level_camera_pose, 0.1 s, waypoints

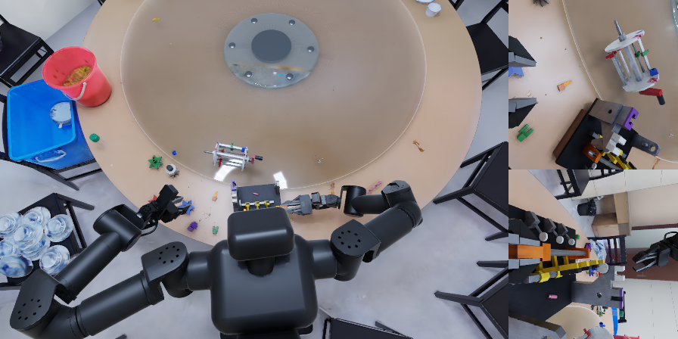R 112 1148 219, -96 25 -9, -10 0 100, 14. L -306 1039 218, 41 82 40, 70 0 -71, 37. Camera 1258, -2 94 33, 100 2 0
R528787305404525491490500600014 L423760304541582540570500429037

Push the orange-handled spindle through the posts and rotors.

R534787305404525491490500600000 L423760304541582540571499429038
